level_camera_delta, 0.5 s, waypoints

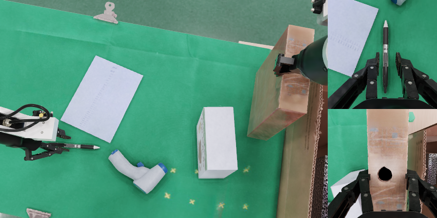R 255 620 269, 5 96 29, 98 1 -21, 47. L -252 848 175, 46 89 -2, -7 2 -100, 28. Camera 895, 0 95 30, 100 0 0

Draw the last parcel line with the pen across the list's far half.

R504498503501500499454 L501502502501500500499
